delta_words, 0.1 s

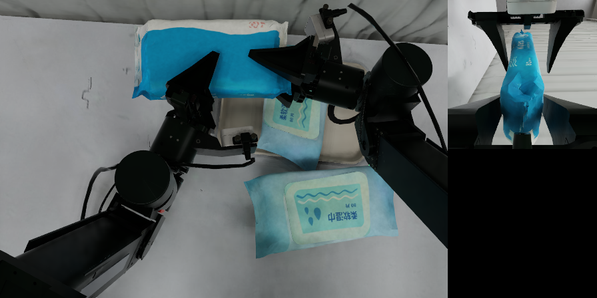R 44 542 246, -96 -1 27, 1 -100 1, 46. L -16 532 232, 41 -1 91, 0 -100 -1, 67. Camera 712, 0 97 22, 100 0 0

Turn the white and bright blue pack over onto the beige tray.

R right 4 up 3 away 2 tipaway 1 cw 1 close 46 L left 10 down 7 near 22 tipnear 3 tipleft 1 open 16
